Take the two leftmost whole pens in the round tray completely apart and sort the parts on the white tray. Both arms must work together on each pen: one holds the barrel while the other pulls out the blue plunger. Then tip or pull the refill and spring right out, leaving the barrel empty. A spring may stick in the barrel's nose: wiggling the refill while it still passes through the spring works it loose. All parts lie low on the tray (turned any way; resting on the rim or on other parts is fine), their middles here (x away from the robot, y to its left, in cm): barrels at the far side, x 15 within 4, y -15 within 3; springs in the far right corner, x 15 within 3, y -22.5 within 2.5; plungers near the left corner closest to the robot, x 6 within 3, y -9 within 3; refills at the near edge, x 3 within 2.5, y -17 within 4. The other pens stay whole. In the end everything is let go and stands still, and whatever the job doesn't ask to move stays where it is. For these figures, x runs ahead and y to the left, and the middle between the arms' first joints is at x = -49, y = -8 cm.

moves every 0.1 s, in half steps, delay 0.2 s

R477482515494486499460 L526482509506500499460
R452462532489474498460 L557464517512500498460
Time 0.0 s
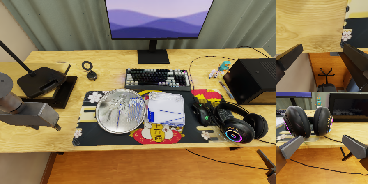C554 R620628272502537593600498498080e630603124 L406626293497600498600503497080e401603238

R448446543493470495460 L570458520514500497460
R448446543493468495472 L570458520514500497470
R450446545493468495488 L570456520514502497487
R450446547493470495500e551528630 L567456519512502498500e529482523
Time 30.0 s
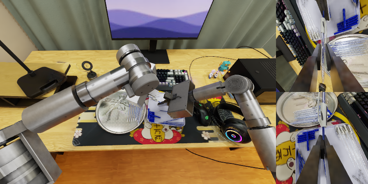C554 R521634325439576521533500594000e594601238 L507621330521593529458535417007e427571266

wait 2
L498508500495500487500
L494518501491500475500
L486520503492498479500
L490518502492498481500
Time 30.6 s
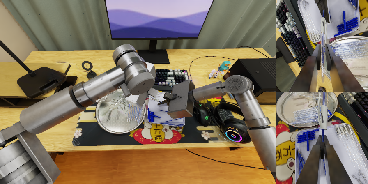C554 R521634325439576521533500594000e594601238 L508623330530592526460536416007e424573265

L494518501492498479500e476534481
L492518502492498479500e478532480
L496514499495500485500
R500500500500500500515 L496508499497500495500
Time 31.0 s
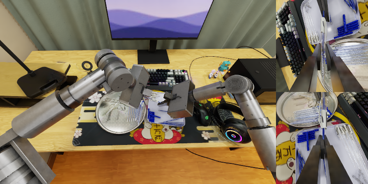C554 R521634325439576521533500594000e594601238 L507626331543588521466537413007e419579262

R500500500500500500515
R500500500500500500505
hold
hold
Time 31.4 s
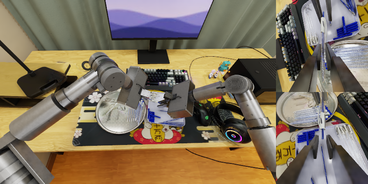C554 R521634325439576521533500594015e594600239 L506627331546587520467537413007e417581261

hold
R498496500496498489500
R496494503494498479500
R491486508496498480500
R491486506498498488500
R511482504 L516490501
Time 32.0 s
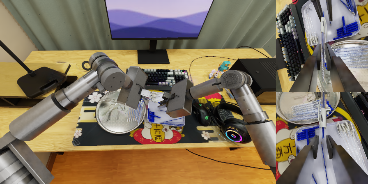C554 R521634324448584517532500595015e593597242 L506627331546587520467537413007e417581261

R531476502 L531480500
R523486501 L522484499
R507496503 L508494500
hold
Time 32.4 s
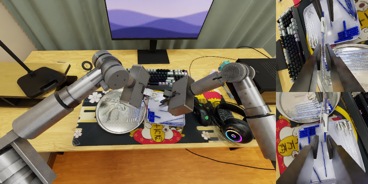C554 R524631324450585516531501595015e593594244 L511624330547586520468537413007e419580261

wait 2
R501500504
R501500506500502498500
R500500502500502498485
R498500500500500500485
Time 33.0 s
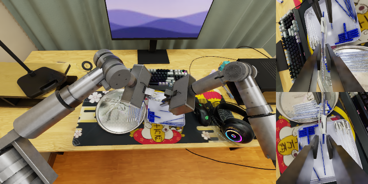C554 R524631325450585516532500595015e593594245 L510624330546586520468537413007e420579262

hold
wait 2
R500498500505500513500 L502492500504500511500
R498498500507500525500 L504484499509500523500
R504506497508504527500 L512480498512502526500
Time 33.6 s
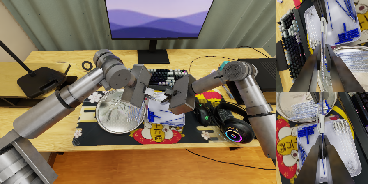C554 R524630326447583518532500595001e594596243 L510624331543588521467537413007e422578262

R504506497508508527500 L512478498510500527500
R501506496507498525500 L513478495510500527500
R502506498511488524500 L512480498510502527500
R504506499507494515500 L512488498505502515500
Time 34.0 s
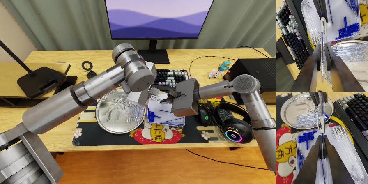C554 R523630325431569523532500595001e597603236 L511621330524593527460535416007e429571265

R504496497501506516500 L514476497507502515500e542486495
R498482498501512526500 L509466496509500523500e560476494
R500482498506506529500 L521462492509502525500
R499484496508500531500 L521462494510502527500
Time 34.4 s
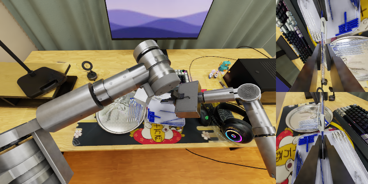C554 R524627326422556527533500594001e598607231 L512616330509594533454533418007e439565265

R502494498503500514500 L514476497505500515500
R504504497496498493500 L508490498e518504490
R500500500502498498500 Le508516490
R498496502508498509500 L505502495
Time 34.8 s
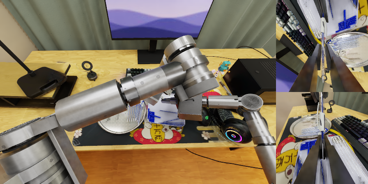C554 R523625325416546528533502594001e598609226 L513611330497593537450530419007e448560265

R500504500502498502500 L504502497
R502502500498496490500
R500500500500498498500
R498498502504500509500
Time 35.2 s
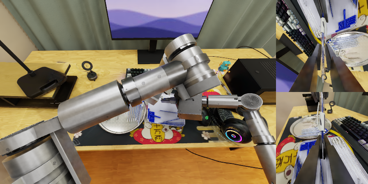C554 R523625325416546528531500595001e598609227 L514611329497593536450530419007e449561264

R500502498500500502500
R502502498496502493500
Le503510495
R498500500500502502500 Le503510495
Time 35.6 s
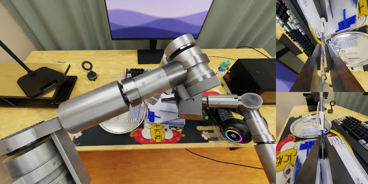C554 R524625326416545528532500595001e598609227 L514611329497593536450530419007e449561264

hold
hold
hold
hold
